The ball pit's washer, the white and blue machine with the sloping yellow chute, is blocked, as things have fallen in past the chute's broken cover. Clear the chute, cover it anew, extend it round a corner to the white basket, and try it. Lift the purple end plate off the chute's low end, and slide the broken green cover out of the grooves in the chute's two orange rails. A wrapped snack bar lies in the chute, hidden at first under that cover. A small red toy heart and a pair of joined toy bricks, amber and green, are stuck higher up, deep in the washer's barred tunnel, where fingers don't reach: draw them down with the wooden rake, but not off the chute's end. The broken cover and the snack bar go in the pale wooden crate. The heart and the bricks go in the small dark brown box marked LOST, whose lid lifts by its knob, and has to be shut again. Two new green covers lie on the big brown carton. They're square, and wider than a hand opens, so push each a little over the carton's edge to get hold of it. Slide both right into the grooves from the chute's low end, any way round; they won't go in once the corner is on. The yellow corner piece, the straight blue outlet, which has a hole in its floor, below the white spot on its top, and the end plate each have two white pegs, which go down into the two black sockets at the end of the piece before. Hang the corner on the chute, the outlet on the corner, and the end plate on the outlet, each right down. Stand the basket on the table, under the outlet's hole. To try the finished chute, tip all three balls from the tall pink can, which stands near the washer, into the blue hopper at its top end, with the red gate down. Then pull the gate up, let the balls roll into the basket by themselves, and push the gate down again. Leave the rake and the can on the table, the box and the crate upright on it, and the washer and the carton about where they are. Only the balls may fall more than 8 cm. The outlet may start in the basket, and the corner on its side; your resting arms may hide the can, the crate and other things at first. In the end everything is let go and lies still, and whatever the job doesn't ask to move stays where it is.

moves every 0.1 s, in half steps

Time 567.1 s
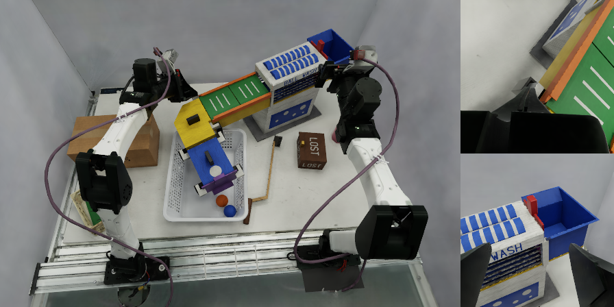C559 R577639408499487599600500501082 L471674415564538567575452455000

L497588488474500504500
L497586486474500504500
L497586486476500504500
L497586486476500504500
L497586486476500504500
L497584486474500504500
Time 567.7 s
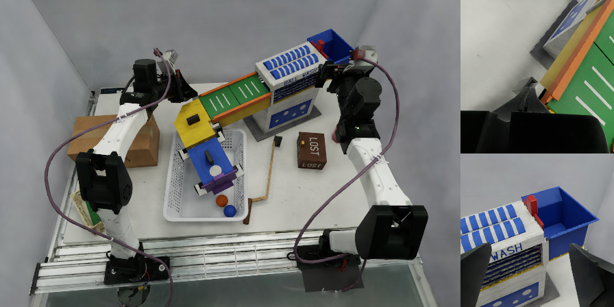C559 R577639408499487599600500501082 L471675416564538567575452455000

L497582486474500504500
L497578486476500504500
L497576486476500504500
L497576486476500504500
L497576486476500504500
L499576486476500504500
L497576486476500504500
L499552488480502503500
L501530490484502501500
L503502492490502501500
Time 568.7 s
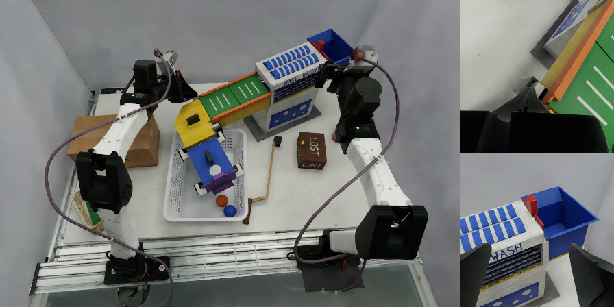C559 R577639408499487599600500501082 L470675415564538567576452456000

L502474494496504500500
L502448498500504498500
L504422506508504497500
L482400499510504497500
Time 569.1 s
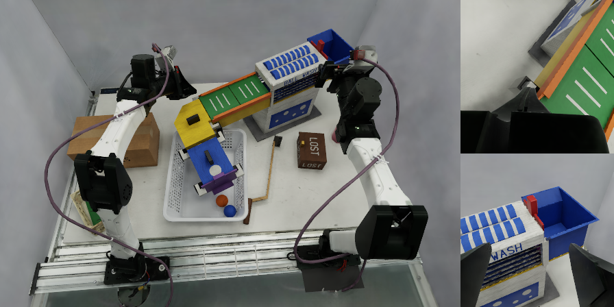C559 R577639408499487599600500501082 L470668415564538567576452456000

L461392487506502496500
L446418465502502498540
L429438449498502498540
L426452437498500500540
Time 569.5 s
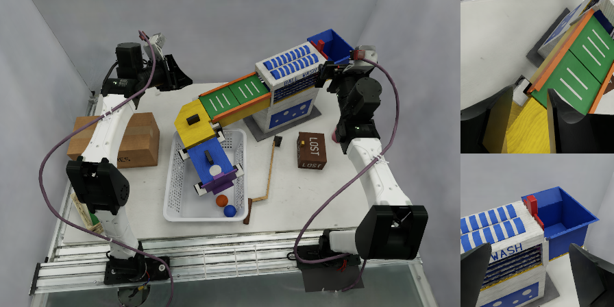C559 R577639408499487599600500501082 L464658412563538568576452457039

L431452423502502498540
L439456414504504498540
L443462412506504498529
L445470412506504498507
